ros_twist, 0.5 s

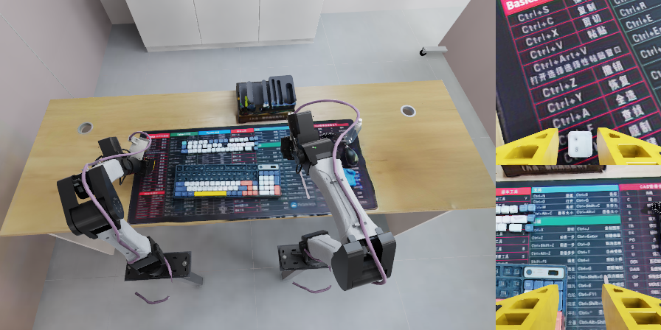R 309 -209 204, 59 -2 -81, -1 -100 1, 30. L 378 323 30, 56 -19 -81, -35 -94 -2, 25. Camera -123 -48 936, 45 -1 -89, -6 -100 -1

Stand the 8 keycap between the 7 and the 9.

right_twist: {linear: {x: 0.000, y: 0.000, z: 0.000}, angular: {x: 0.00, y: 0.00, z: 0.00}}
right_gripper: {position: 0.030}
left_twist: {linear: {x: 0.000, y: 0.001, z: 0.001}, angular: {x: 0.00, y: 0.01, z: 0.00}}
left_gripper: {position: 0.025}
